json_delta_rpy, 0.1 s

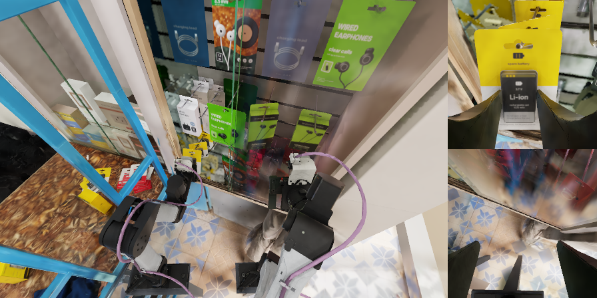R 190 -242 303, 83 2 -56, 1 -100 -1, 87. L 421 104 133, 99 -13 -1, -13 -99 -7, 38. Camera -82 -61 866, 62 1 -78, -1 -100 -3

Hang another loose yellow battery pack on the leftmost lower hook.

{"left": {"position": {"x": 1.8, "y": 0.0, "z": -2.7}, "rotation": {"roll": 0.2, "pitch": -0.1, "yaw": -0.1}, "grip": 0.00}}
